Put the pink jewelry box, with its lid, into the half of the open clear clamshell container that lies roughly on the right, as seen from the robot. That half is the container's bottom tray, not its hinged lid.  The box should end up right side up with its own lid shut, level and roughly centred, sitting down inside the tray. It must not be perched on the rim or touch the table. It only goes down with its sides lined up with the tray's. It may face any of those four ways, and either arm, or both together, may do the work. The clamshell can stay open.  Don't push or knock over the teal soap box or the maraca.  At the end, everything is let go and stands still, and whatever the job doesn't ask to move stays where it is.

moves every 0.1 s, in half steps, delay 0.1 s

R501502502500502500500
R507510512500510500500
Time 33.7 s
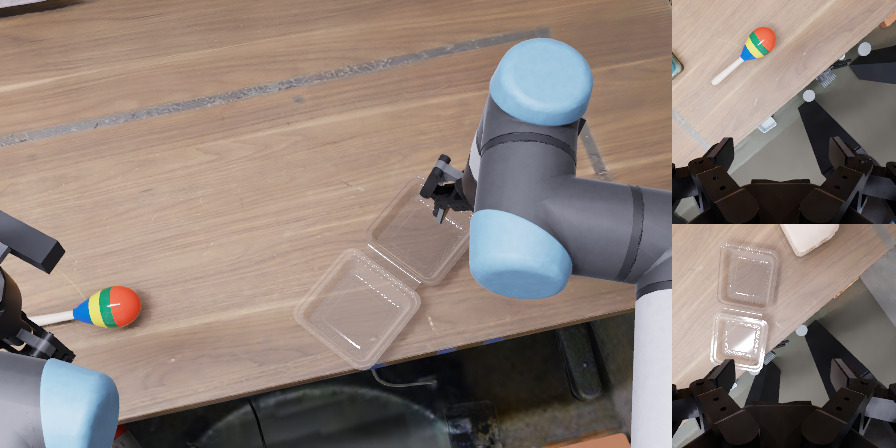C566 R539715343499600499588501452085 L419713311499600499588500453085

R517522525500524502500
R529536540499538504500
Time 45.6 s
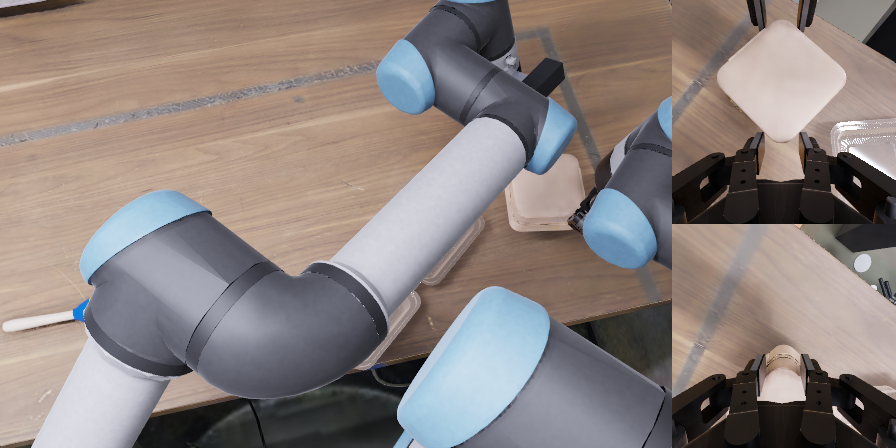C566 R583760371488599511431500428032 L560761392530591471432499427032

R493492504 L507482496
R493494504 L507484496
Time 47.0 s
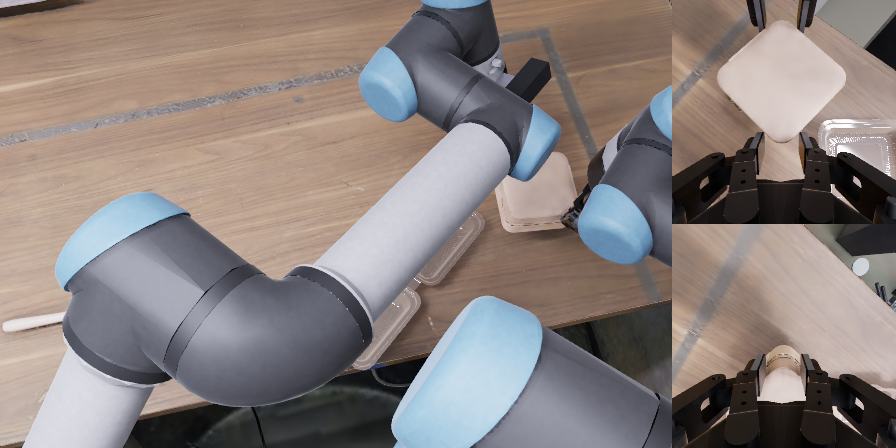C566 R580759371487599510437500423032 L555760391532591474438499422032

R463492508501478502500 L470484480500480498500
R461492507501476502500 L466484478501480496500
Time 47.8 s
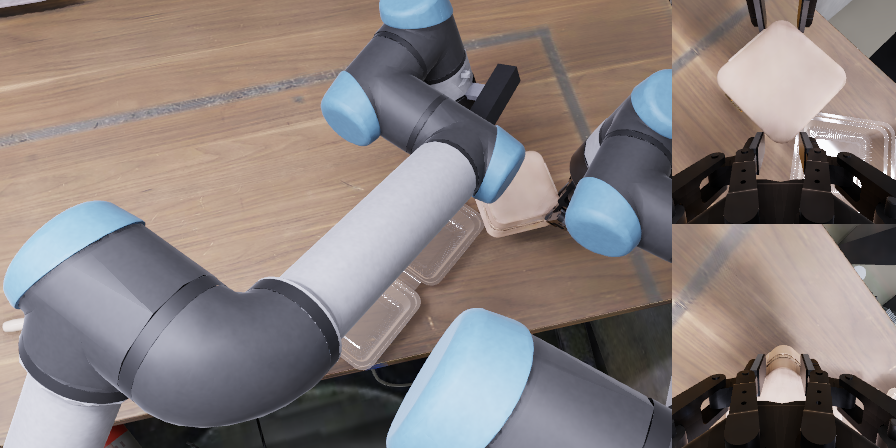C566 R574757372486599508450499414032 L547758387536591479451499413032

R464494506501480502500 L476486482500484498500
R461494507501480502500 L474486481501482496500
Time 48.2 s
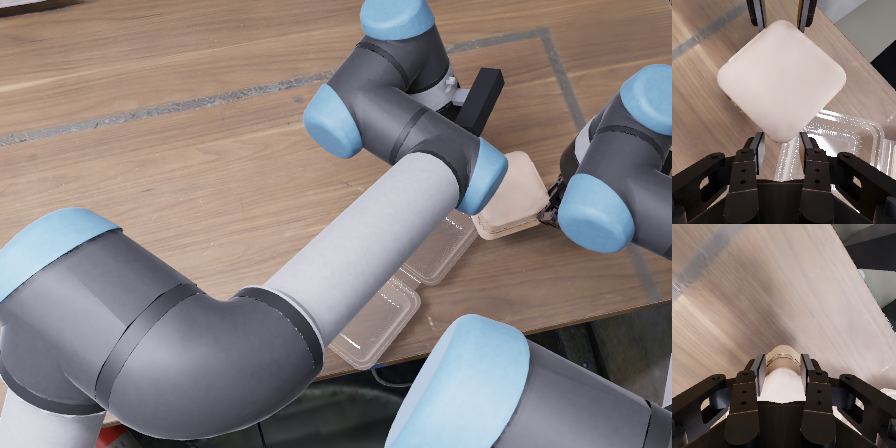C566 R571757372485599507456499410032 L543758386537591482457499410032

R455496506501476502500 L466488478500478498500
R453498507501476502500 L466488478500478498500
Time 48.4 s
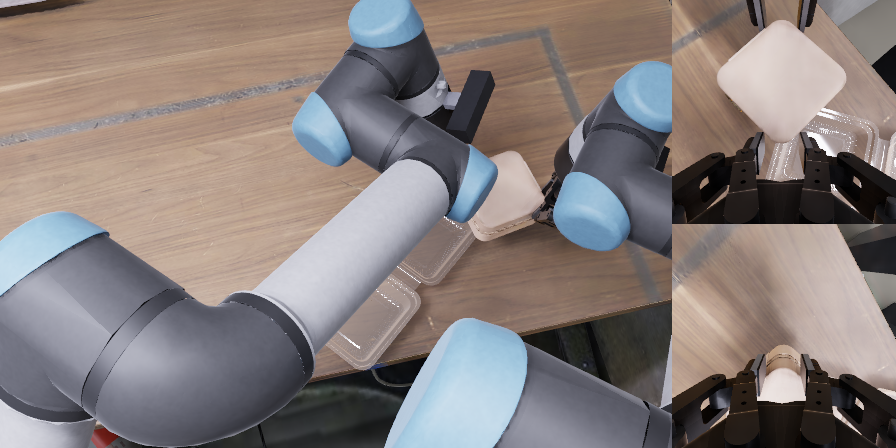C566 R569756372485599506461500408032 L540758384538591484462499408032

R453498507501474502500 L464488477500476498500
R453500507501474502500 L466488478500478498500
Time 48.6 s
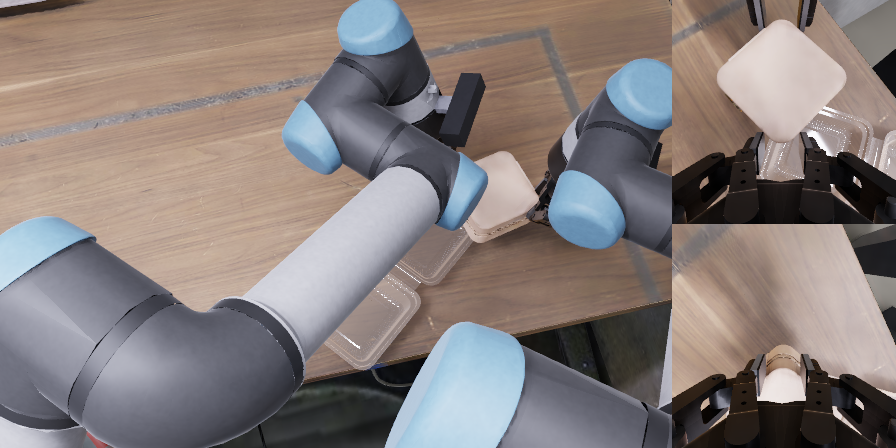C566 R567756373485599506465500406032 L537758383539591486466499406032

R451500507501474502500 L466490478501478496500
R452500505500474502500 L467490476501476496500
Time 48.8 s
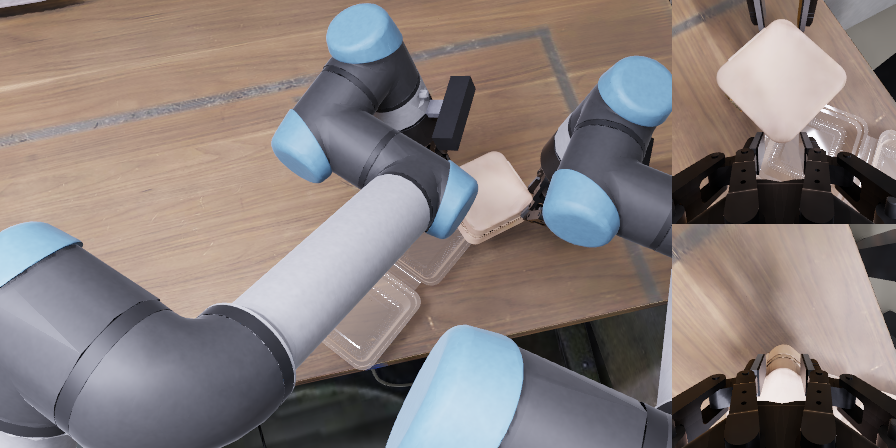C566 R565756373485599505470500405032 L534757382539591488471499404032

R450500504500474502500 L467490476501476496500
R452500505500476502500 L469488476501478496500
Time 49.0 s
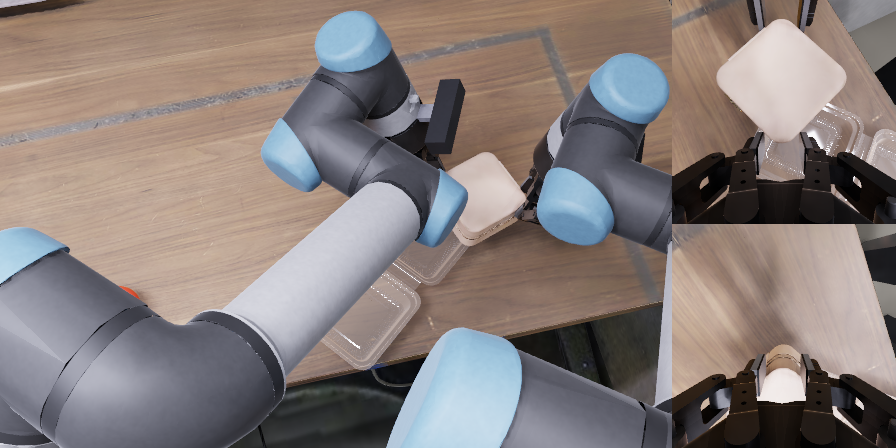C566 R563756373484599504475500403032 L532758381540591490476499403032

R452502505499474504500 L468488478500478498500
R450502504499474504500 L468488478500478498500
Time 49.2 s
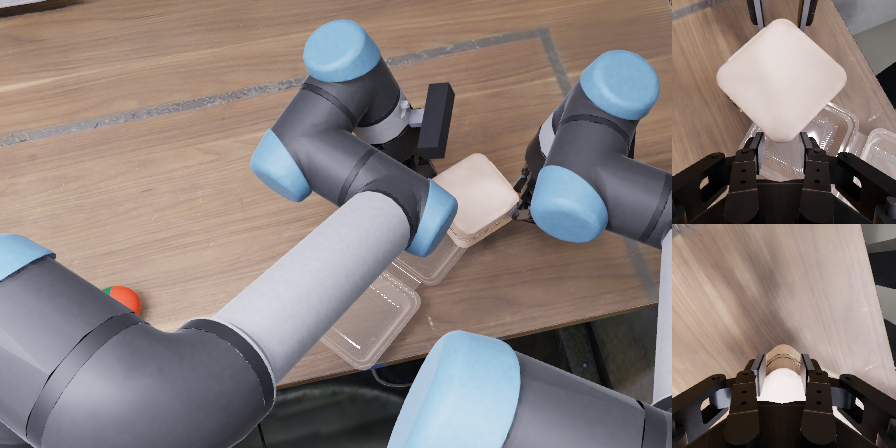C566 R560756374485599503480500402032 L529758380540591492481499402032

R450502504499474504500 L468488478500478498500
R450502504499476504500 L470488478503478497500
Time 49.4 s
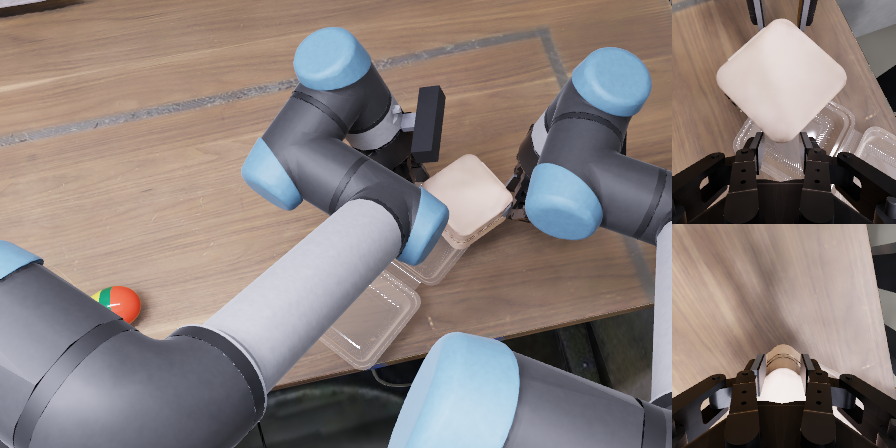C566 R559756374484599503484500401032 L528758379541591493485499401032

R458502504500482502500 L479488485503484497500
R460502503500482502500 L481490485503484497500
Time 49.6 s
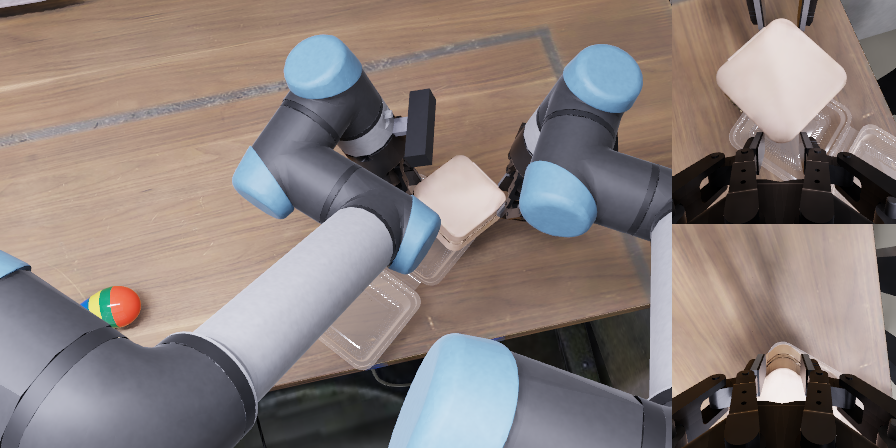C566 R556756374484599502490500401032 L524758377541591495491499400032

R462504503500484502500 L483490486503486497500
R462504503499482504500 L485492486501486496500
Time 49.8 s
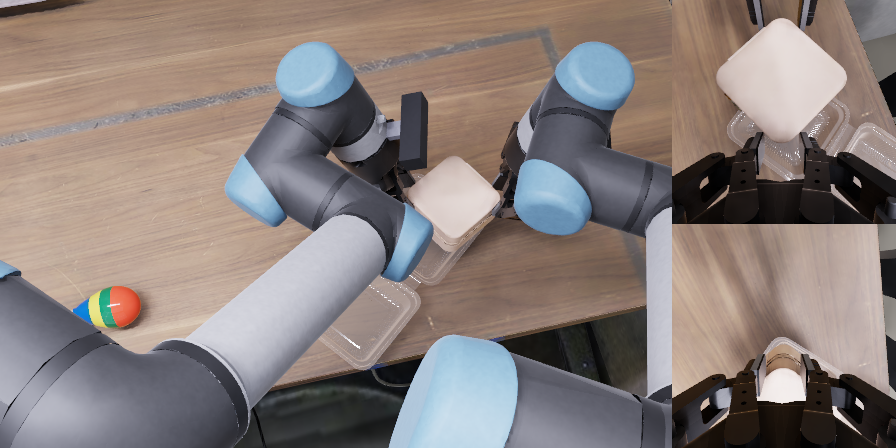C566 R554756374484599501493500400032 L523758376541591497494499400032

R463506501499484504500 L485492486501486496500
R465506502499484504500 L487492487501486496500
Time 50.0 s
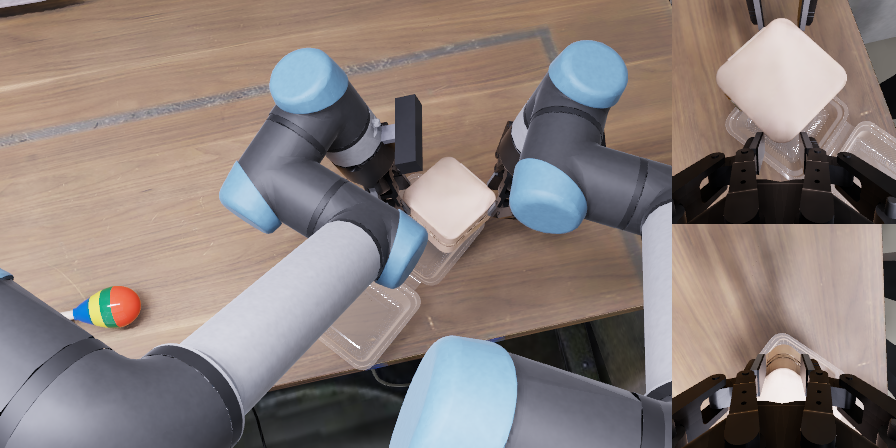C566 R553756375484599500496500400032 L521758376541591498497499400032

R467506502501486504500 L488490489500488498500
R471504501501488504500 L492490492502490499500
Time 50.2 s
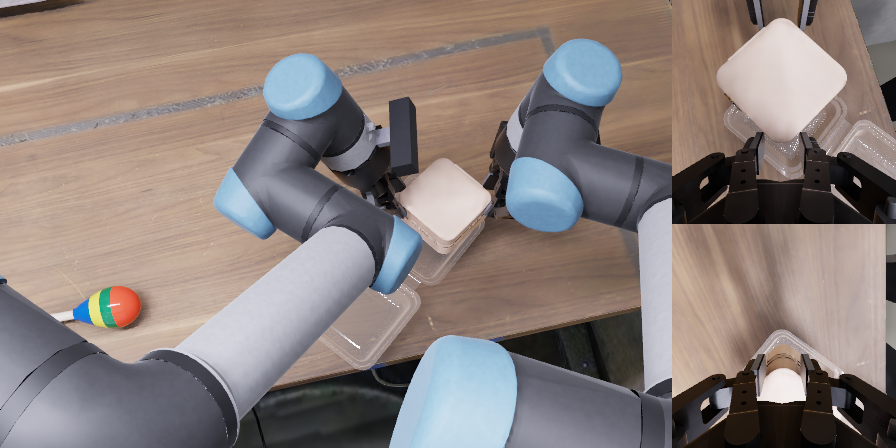C566 R551756375484599500499500400032 L520758375541591499501499400032

R473506502501490504500 L494490492502492499500
R473506502499490504500 L496492493503494497500
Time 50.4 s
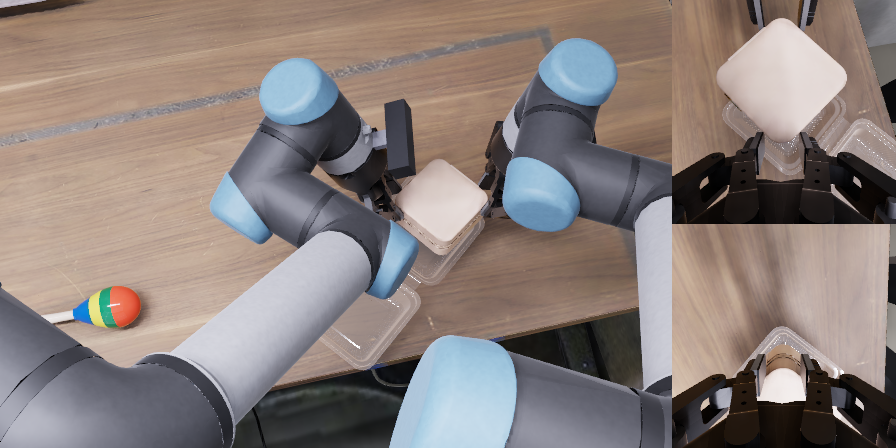C566 R550757375484599500502500400032 L519758374541591500503499400032

R473508500500490502500 L496494493503494497500
R475508500500492502500 L498494493503494497500
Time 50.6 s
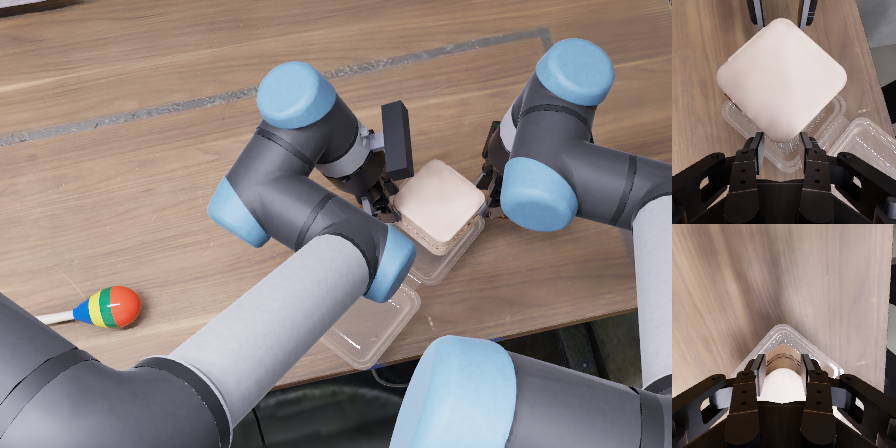C566 R550757375484599500503500400032 L518758374541591501505499400032

R475508500500492502500 L497494495503494497500
R477508501499492504500 L499494496503494497500
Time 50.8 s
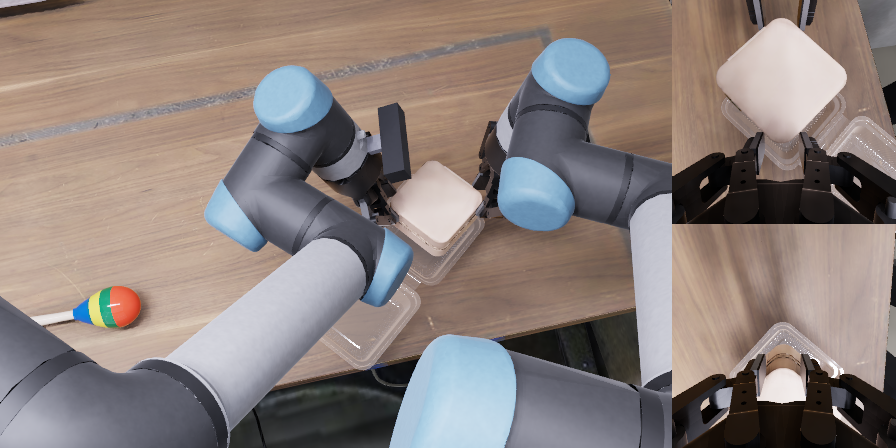C566 R549757375484599499505500400032 L517759373541591502506499400032

R478508499499494504500 L501492496
R480508499499494504500 L501492496
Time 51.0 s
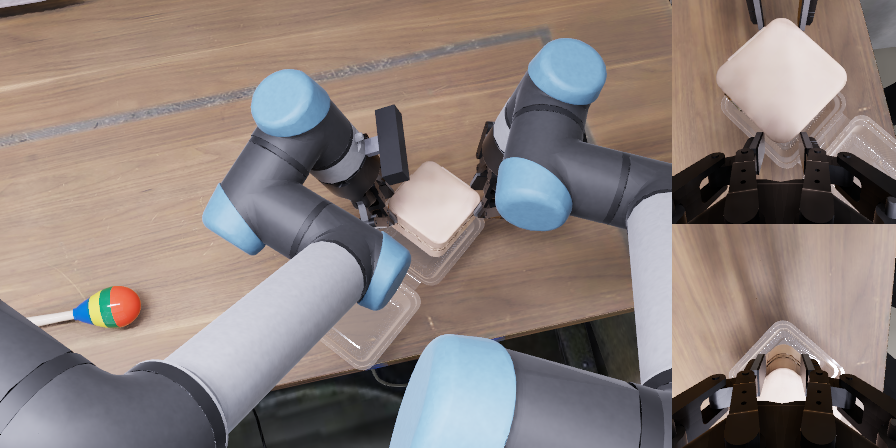C566 R548758375484599499506500400032 L517759373541591503508499400032

R482508500499494504500 L503494497
R482508500 L502494499501498496500
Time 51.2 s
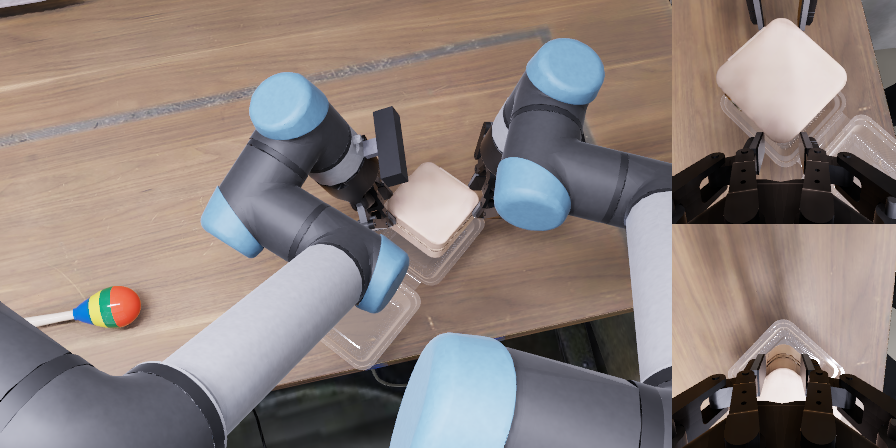C566 R548758375484599499507500400032 L516760373541591503508499400032

R482508500 L504494499
R482508500 L504494499
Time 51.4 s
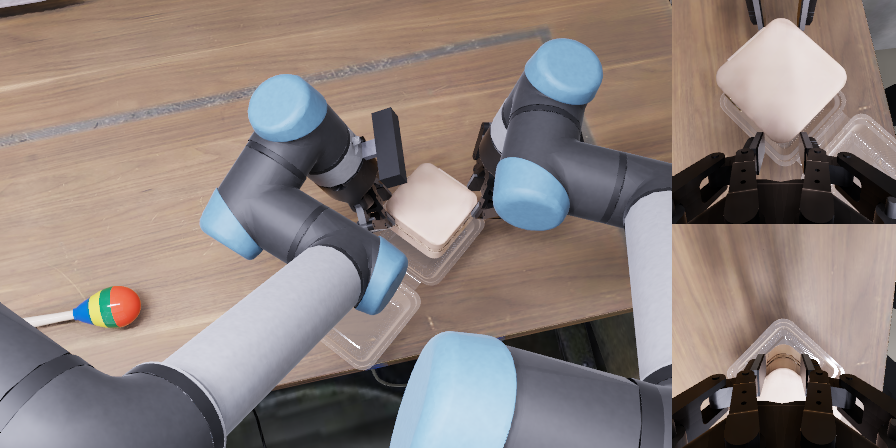C566 R547758375484599499508500400032 L516760373541591503509499400032

R484508500 L504494499500498498500
R484510498 L506496499
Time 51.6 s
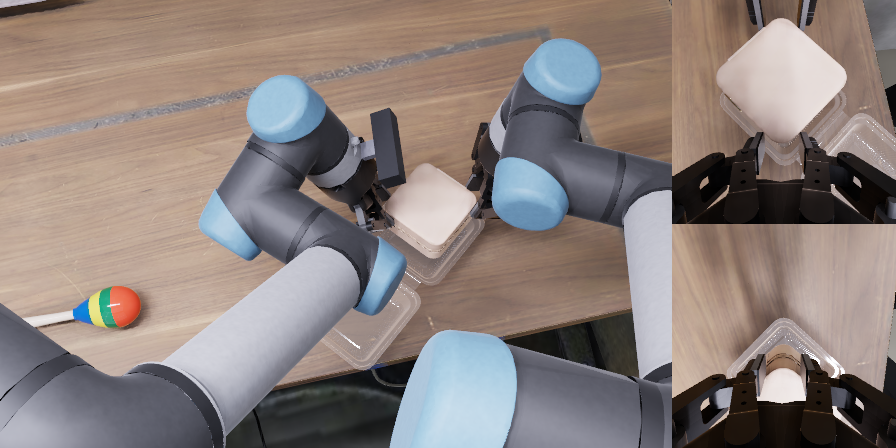C566 R547758375484599499508500400032 L516760373541591503509499400032

R486512499 L506496499
R486512499 L506498499
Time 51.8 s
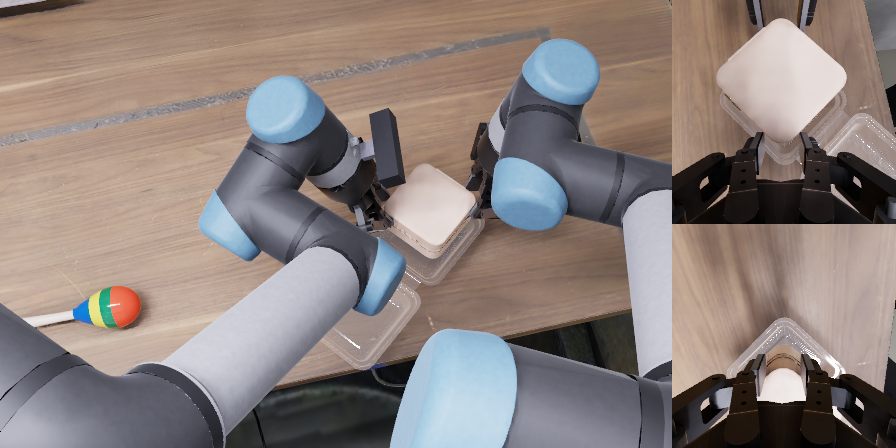C566 R547759375484599499509500400032 L515760373541591503510499401032

R486512497 L508500500
R486512497 L508500500
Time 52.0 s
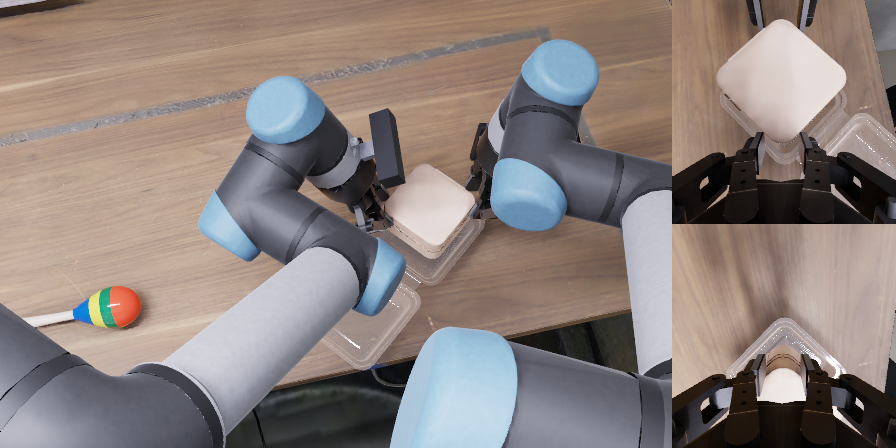C566 R547759376484599499509500400032 L515760373541591503510499401032

R486510497 L508500500
R486508497 L509498498
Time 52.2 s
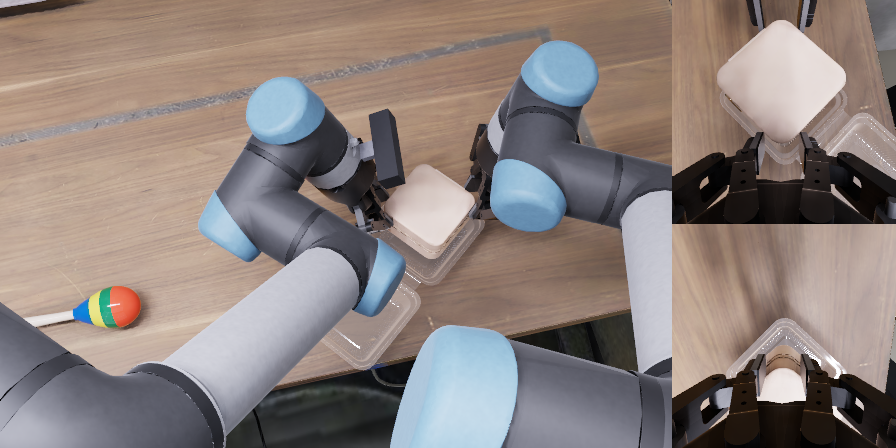C566 R547760376484599499509500400032 L515761373541591504510499401032

R486508497 L509498498
R486506497 L509496498
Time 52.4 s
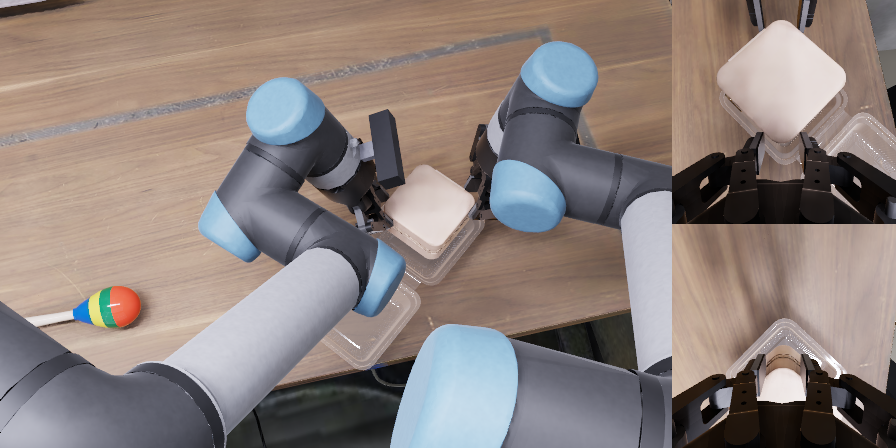C566 R547760376484599499509500400032 L515761372541591504510499401032

R486506497 L508496500
R486504497 L508496500
R488504497 L508496500
R488504497 L508496500
R488504497 L508496500
R487506495 L507498498
R487508493 L505500495
R488510491 L505504495
R488514491 L505508495
R487520493 L505514495
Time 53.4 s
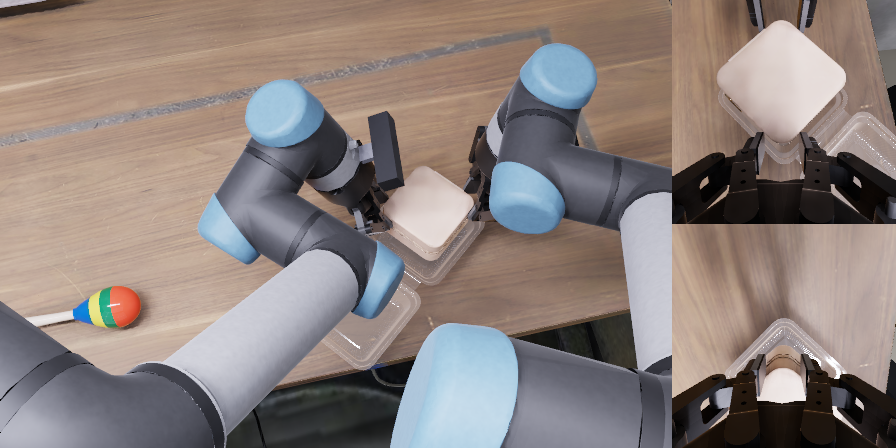C566 R546761375484599499509500400032 L515762372541591504511499401032

R489526493 L505520497
R489530495 L507524498
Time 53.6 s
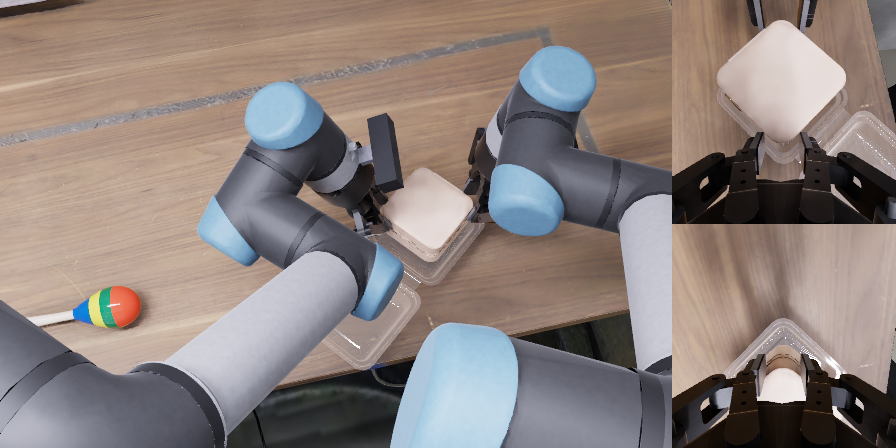C566 R546761375484599499509500400032 L515762372541591504511499401032

R489532495 L506524499
R491530496 L506524499
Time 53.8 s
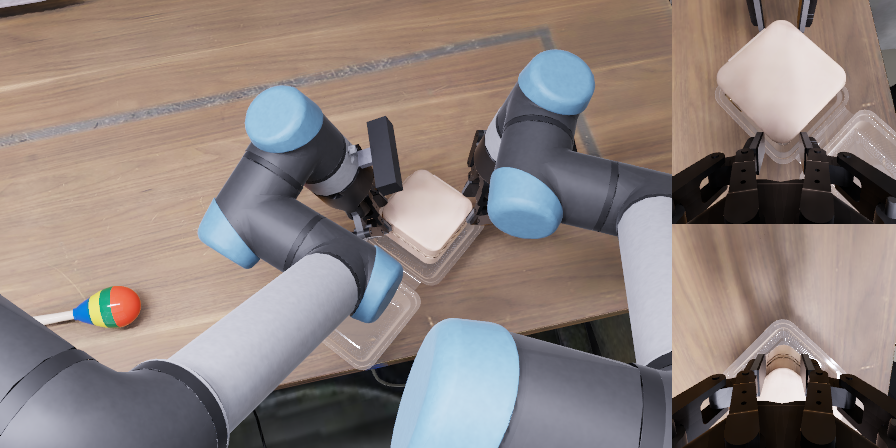C566 R546763375484599499509500400032 L515764372541591504511499401032

R491526496 L506518499
R491524496 L506516499
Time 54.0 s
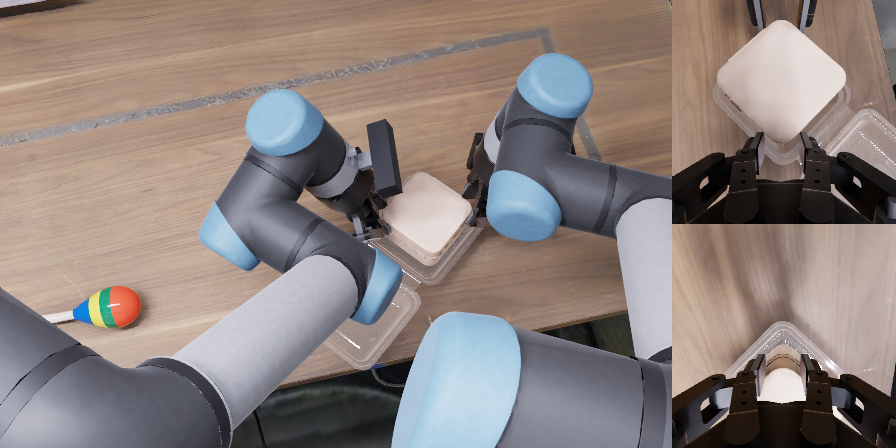C566 R546764375484599499509500400032 L515766372541591504511499401032

R491522496 L506514499
R491522496 L506514499
